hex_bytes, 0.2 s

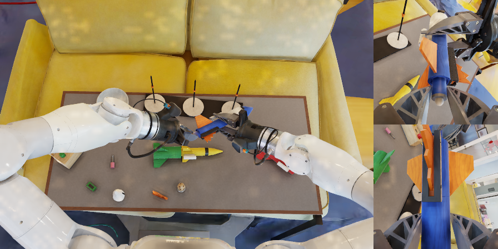R 125 1021 469, -78 36 51, -9 -87 48, 30. L 37 993 409, 75 65 14, 53 -45 -72, 17. Camera 1459, 2 91 41, 100 -2 0

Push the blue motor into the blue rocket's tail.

81A7FC80480280F803FFF8397FF84F800800800FFF
